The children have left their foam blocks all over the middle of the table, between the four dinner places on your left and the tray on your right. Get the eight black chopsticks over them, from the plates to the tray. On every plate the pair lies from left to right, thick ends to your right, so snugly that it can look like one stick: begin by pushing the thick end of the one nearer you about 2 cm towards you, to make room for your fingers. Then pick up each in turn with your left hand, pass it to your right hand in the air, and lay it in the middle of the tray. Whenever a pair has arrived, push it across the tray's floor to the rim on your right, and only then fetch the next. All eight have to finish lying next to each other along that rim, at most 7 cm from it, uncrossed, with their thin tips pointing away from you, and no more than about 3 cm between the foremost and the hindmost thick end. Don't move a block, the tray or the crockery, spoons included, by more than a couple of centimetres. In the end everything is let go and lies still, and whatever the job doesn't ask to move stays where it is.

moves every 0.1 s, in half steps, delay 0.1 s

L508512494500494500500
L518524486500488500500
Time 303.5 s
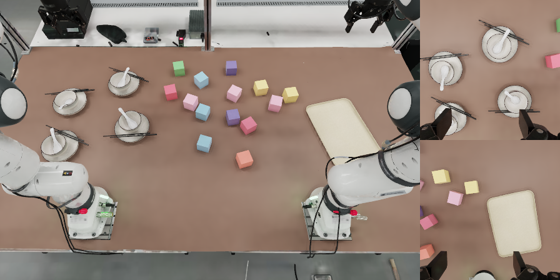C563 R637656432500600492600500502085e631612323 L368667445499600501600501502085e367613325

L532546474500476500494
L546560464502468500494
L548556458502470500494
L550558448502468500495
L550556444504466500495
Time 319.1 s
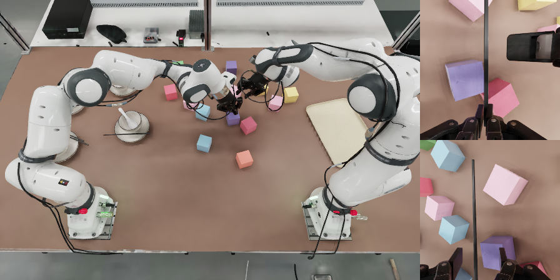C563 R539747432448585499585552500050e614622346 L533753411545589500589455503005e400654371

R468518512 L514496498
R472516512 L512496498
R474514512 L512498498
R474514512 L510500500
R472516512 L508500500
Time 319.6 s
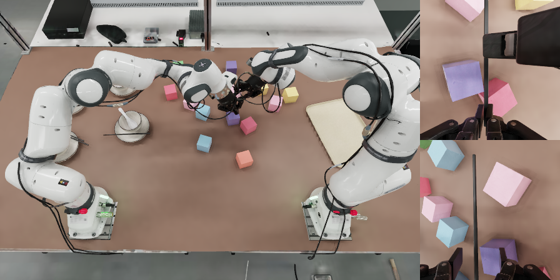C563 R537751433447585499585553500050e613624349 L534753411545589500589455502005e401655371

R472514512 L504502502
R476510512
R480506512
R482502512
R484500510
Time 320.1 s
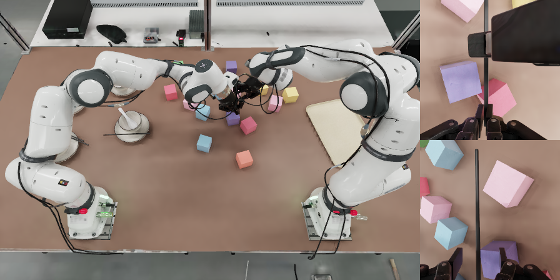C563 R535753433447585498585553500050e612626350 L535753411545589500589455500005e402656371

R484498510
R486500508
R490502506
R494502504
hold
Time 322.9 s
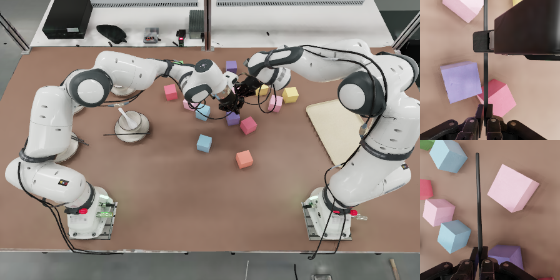C563 R533753434446584500584554500006e611627351 L535753411545589500589455501005e401656371

R502498498500500500494
R502498498500500500494
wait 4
L500498498500500500540
L500498498500500500540
L492486500500500500540
L486474502500500500540
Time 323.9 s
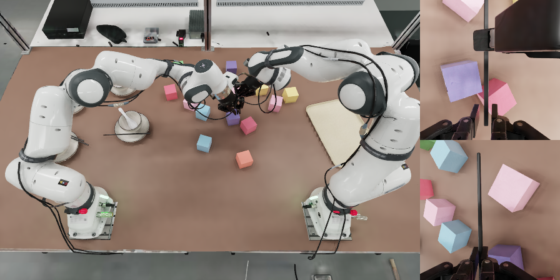C563 R533752434446584500584554500006e611626351 L535753410545589500589455500023e401655371

R520502494 L462466502500490502529
R538504490500498496494 L438464500498480506517
R566504484500496492494 L422474496498472508500
R586502478500494490494 L418482492498468508500
R592500474500492490494 L424490494500468508500
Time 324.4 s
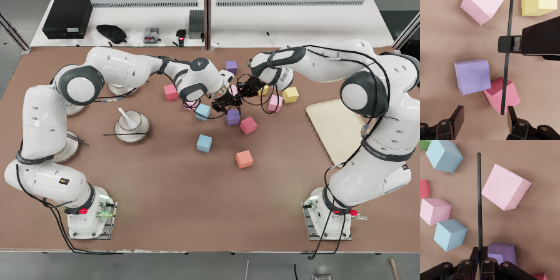C563 R538753434447585500585553500006e612625350 L528749410542591503590458508058e397648368

R598498472500490488494 L428496496500468508496
R602498470500490486494 L434496496498468506500
R604500468498490484494 L438494498498468504500
R578500474498492488494 L456492500498476502500
R578500474498490488494 L456492500498476502500
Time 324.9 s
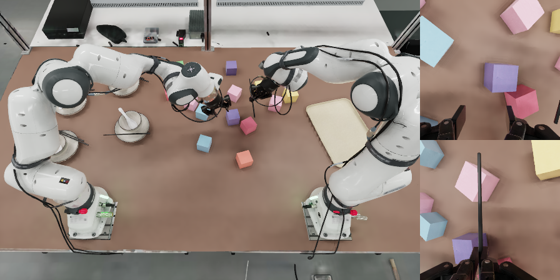C563 R555753430452588499588548502006e617621345 L515749407535593510590463524054e393638361

R582500474500490488494 L454490500498474502500
R594502472500490486494 L450492500496470502500
R578502476500490488494 L462490500498476502500
R580500476500490488494 L460488500498476502495
R584498474500490488494 L460486498498474502495
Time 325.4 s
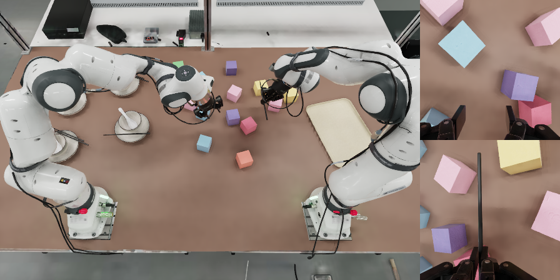C563 R569754427456590498590544505006e620618340 L505750407529595514587468537054e391632356

R594500474500490486494 L454488496496470502495
R576498478498492488494 L466486498498476500500
R580498476498492488494 L464486498498476500500
R584496476500490488494 L464486496496474500500
R594498474500488486494 L458486496496470502500
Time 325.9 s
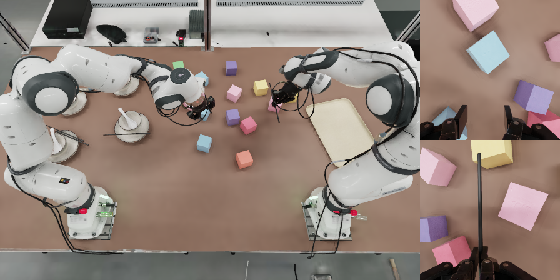C563 R583754423462592498592539508006e623616336 L496751405524596516582471550049e390627351

R576498478500490488494 L470486498496476500500
R580496478500492488494 L466486498496476502500
R584496476500490488494 L462486496496474502500
R596498474500490486494 L454486494496470504500
R576496478498492488494 L464486496496476502500
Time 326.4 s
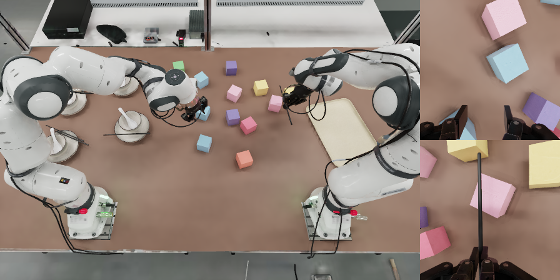C563 R597755420467594497594533511006e626615332 L487751404519597517574475562049e388624346

R580496478498492488494 L462484494496476502494
R582494478500490488494 L460484494496474502494
R594496476500488486494 L452486494494472504494
R576496480500490490494 L464484498496478502500
R580494478500492490494 L464484498494476502500
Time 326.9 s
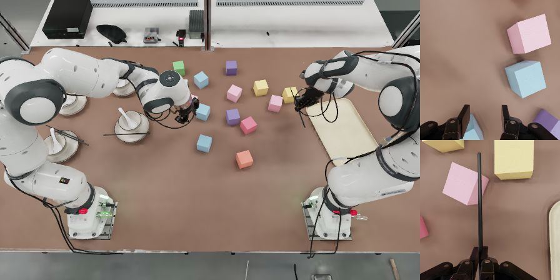C563 R612755416473596497595528514006e628614329 L478752402514598517565479573043e386621341

R584494478500490488494 L460484498494474502500
R596496476500490486494 L452484496494470502500
R578494480500492488494 L464484498496478500500
R580494480500492488494 L462484498494476500500
R584494480500490488494 L460484496494474500500
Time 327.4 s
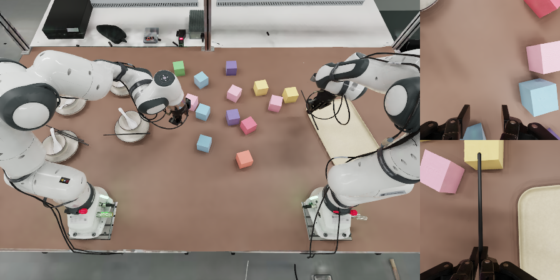C563 R626756413478597497596523516006e631613326 L468752401509598515554483582043e384618336

R596496478502490486494 L454484496494472502500
R578494482502492488494 L468484498496478500500
R582496482502492488494 L466482498494476500494
R586496482502490486494 L464482496494474500494
R598498482502490484494 L456484496492472500494
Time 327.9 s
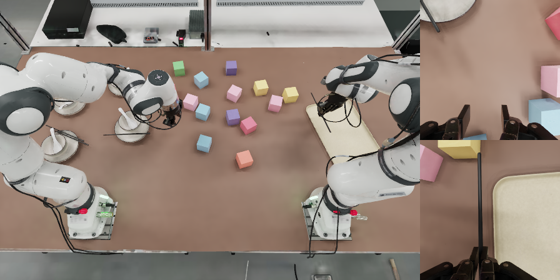C563 R640756409482598496596518519006e633612324 L459753400504599512542487590040e383617332

R580496486502492488494 L468482500494478498500
R582504486504492488494 L466482498494478498500
R584512486504492486494 L464482498494474498500
R596518482504492484494 L458484496494472498500
R578516486502494486494 L470482498496478498500
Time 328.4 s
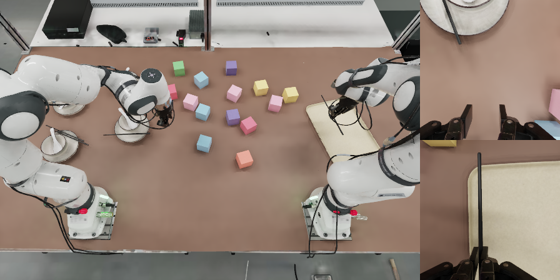C563 R654757406488599498597512522006e635612323 L450753398501600508528492596037e381615328

R578528488502494488494 L468482498496478498495
R580540490502494488494 L466482496494474498495
R590554490500494486494 L460482494492472496500
R576550494498494488494 L472482498494478496500
R578560494498494486494 L466482498494478496500
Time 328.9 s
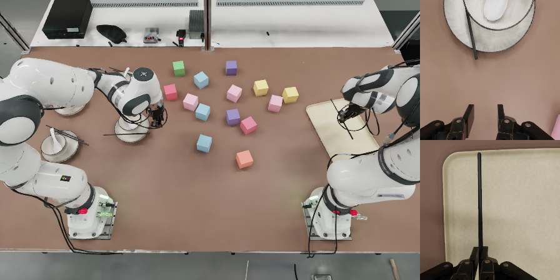C563 R666761402492600501597507523006e637613324 L440754397499600505513496599032e380614324

R580564496498494486494 L460484496494474496500
R584568496498494486494 L456486496494472496500
R570564496496494488494 L454494496496478496500
R554554500496494490494 L462498498498486496500
R540544508496496492494 L470500498498492494500
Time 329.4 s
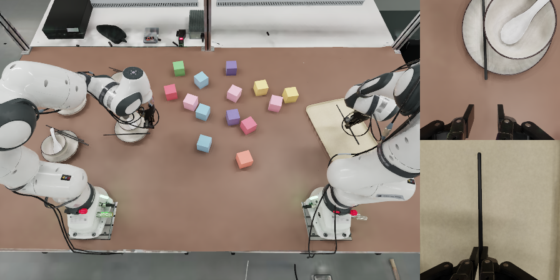C563 R677769399497600501597503523006e640615332 L430755395497600500499500600032e378613321

R532534514498496494494 L482500502500494492500
R530528516498496494494 L490498506502498492500
R528524516498496496494 L500494510502500492500
R524524516 L504492512502502492500
R522524516 L506492514504504492500
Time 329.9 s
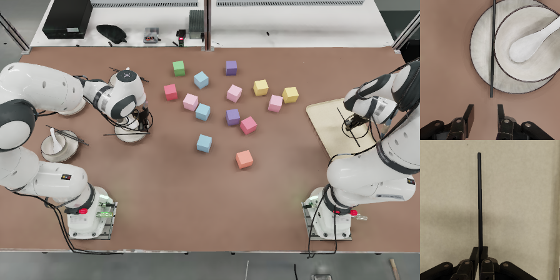C563 R679773398499600501597501524006e641617336 L423758393496600498494501600032e377613320

R520526518 L504492516504504490500
R520526518 L502494516504504490500
R518528518 L502494514504504492500
R518526518 L506490516504504492500
R516522520 L512486516504504492500
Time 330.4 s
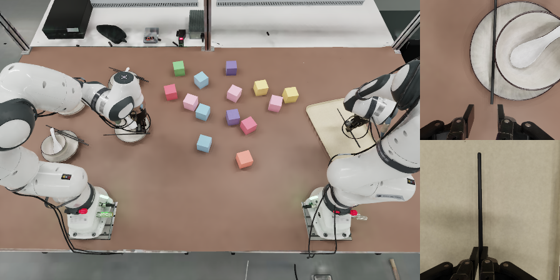C563 R680774398499600500597501524006e642617337 L420760392496600498493501600032e377613320

R514520520 L516484518504506492500
R514518520 L518482518504506492500
R514518520 L518482518504504492500
R514518520 L518482518504504492500
R512516518 L516484516502504494500
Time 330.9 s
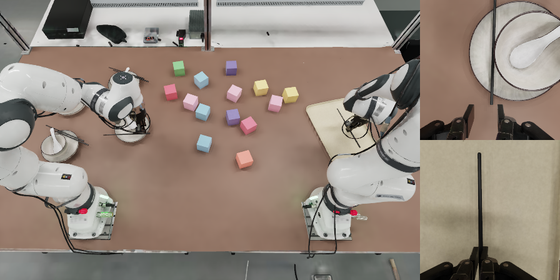C563 R681775398499600500597501524006e642618339 L420759393498600499494501600032e377613319

R508514512 L512488510
R504508506 L512494506
L510498502
L508502498
R498492498 L506502498
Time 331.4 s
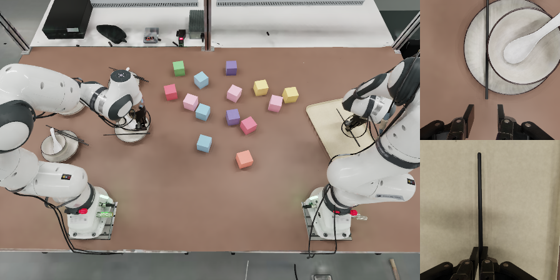C563 R682778401500600499597500525006e643620343 L421757395500600501496499600032e377612318

R498492498 L502504498
R498492498 L500504498
R498492498 L500504498
R498492498 L500504498
R498492498 L502504498
R498492498 L502504500
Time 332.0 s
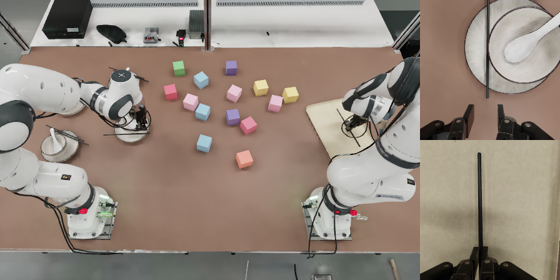C563 R682778401500600499597500525006e643620343 L422757394500600500496500600032e377612318

R498492498 L502504500
R496494496 L502504500
R496496494 L502504500
R496498494 L502504500
R496500492 L502504500
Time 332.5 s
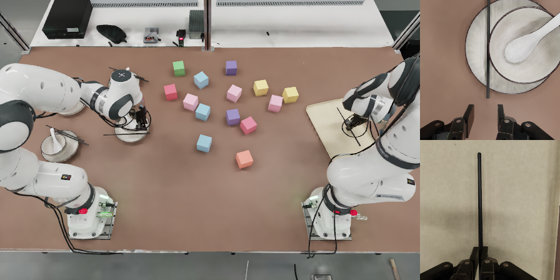C563 R682777401500600500597500525006e643620342 L422757394500600500496500600032e377612318

R496500494
R498500496
hold
R500502500
R500506500
R500508500
R500510500
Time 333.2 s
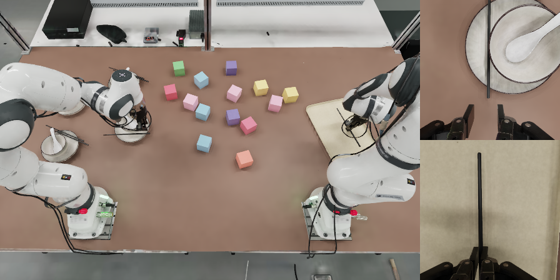C563 R682777400500600500597500525006e643619341 L422758394500600499496501600032e377612319

R500512500
R500514502
R502514502
R502516504
R504518504
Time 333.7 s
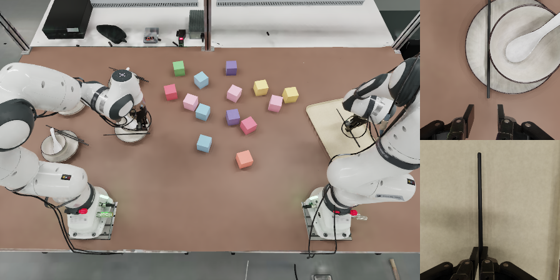C563 R681777400499600500597501525006e643619341 L422758394500600499496501600032e377612319

R504520506
R504522506
R504524506
R506526506
R506528506
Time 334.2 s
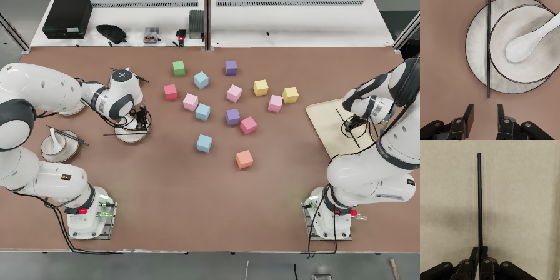C563 R681777400499600500597501525006e643619341 L422758394500600499496501600032e377612319

R508528506
R508530506
R508532508
R508534508
R508534508
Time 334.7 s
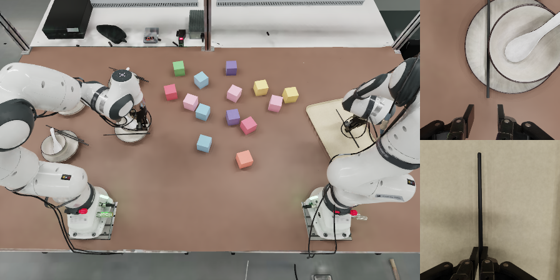C563 R681778399499600500597501525006e643620342 L422758394500600500496500600032e377612319

R508534508
R510534508
R510534508
R510534510
R510534510
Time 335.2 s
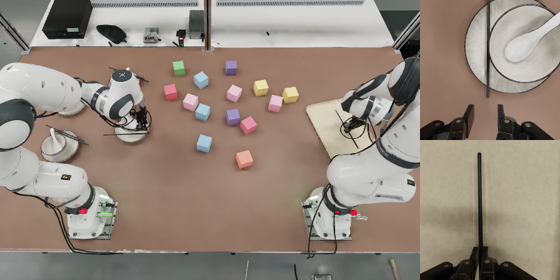C563 R681779399499600500597501525006e644620343 L422758394500600500496500600032e377612319

R510534510
R510532510
R510532512
R510534512
R510534512
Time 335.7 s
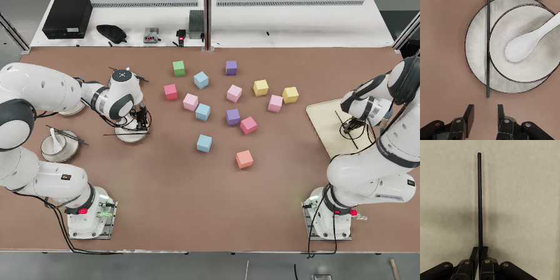C563 R681781399499600500597501525006e644621344 L422758394500600500496500600032e377612319

R510534512
R510534512
R500500500500500500494
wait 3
R500496500 L502514500
R500494500 L506530502
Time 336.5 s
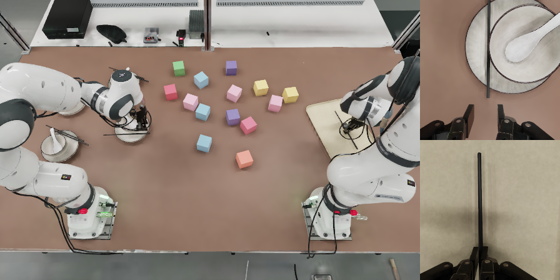C563 R681781399499600500597501525006e644621344 L422758394500600500495500600032e377613320

R500492500 L512560502
R500492498 L518586502
R500494498 L522584502
R500496498500500500518 L522584502494500498500
R502498498498500500518 L516576506494500498500
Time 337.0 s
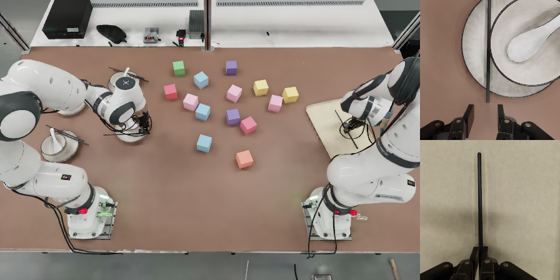C563 R680780399499600501597501525006e644620343 L423766393499600502495498600032e377614327

R502484498498500500518 L512564512
R502468498498500500508 L512554514
R504456500 L512538512
R504450500 L512526510
R502454500 L510516508
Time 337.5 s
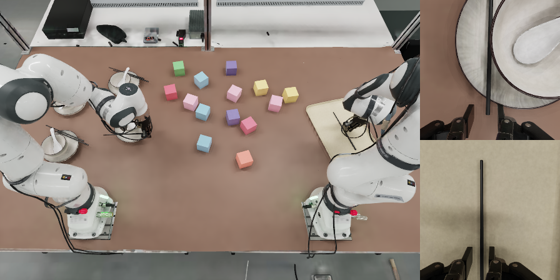C563 R681776399497600500597503526023e643619340 L423775394500600500494500600032e378618338

R498466498 L506512506
R496474498 L504512506498502500494
R496480498 L504512506498502500494
R496482500 L502512506498502500494
R498482502 L502512504
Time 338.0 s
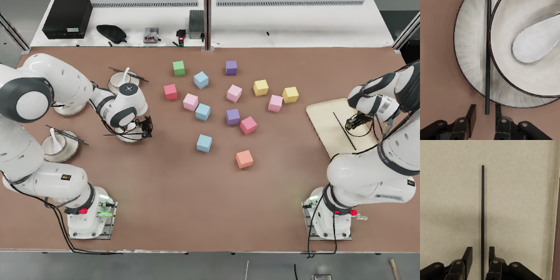C563 R681770399497600501597503526023e642616334 L423775394500600500494500600026e378618338

R498480502 L500512504
R498486502 L500512504
R498490502 L500512504498504500492
R498496502 L500512504498504500492
L500512504498504500493
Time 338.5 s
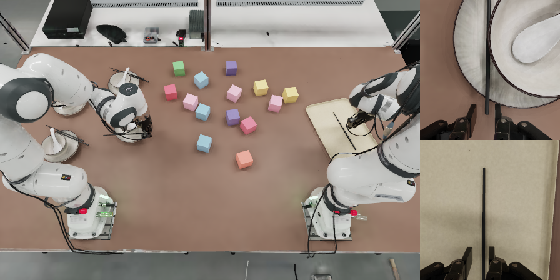C563 R681767399497600501597503526023e641615331 L423775394500600500494500600021e378618339

L502512504
L502510502
L502510504
L502506504
L504500504
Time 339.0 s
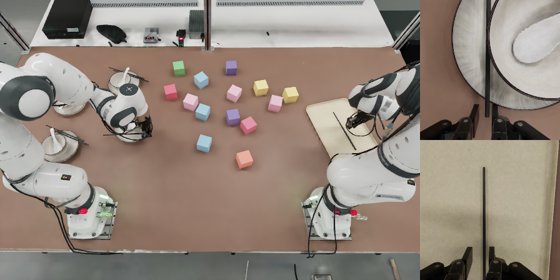C563 R680767399498600500597502525023e641615331 L423777394500600499495501600018e378619340

L504496504
R504500500 L504494502
L502494500
L502494498
L500496498
